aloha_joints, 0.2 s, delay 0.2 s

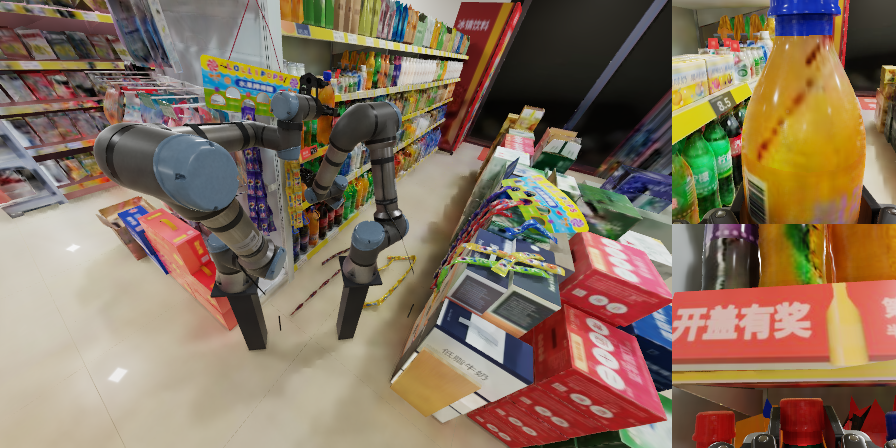R joints -60 -114 -130 -92 249 -171, 549 25 806, 56 74 37, 79 -61 0, 32. L joints -116 -68 -122 -1 86 1, 390 -114 1139, 84 -50 -19, -51 -86 0, 69. Camera -576 3 1346, 75 -17 -63, -14 -99 9
[-2.030, -1.193, -2.123, -0.020, 1.494, 0.012, 0.79, -1.043, -1.997, -2.273, -1.605, 4.349, -2.991, 0.36]

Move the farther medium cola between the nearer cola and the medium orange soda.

[-2.030, -1.193, -2.123, -0.020, 1.494, 0.012, 0.33, -1.035, -2.022, -2.254, -1.583, 4.360, -2.987, 0.00]
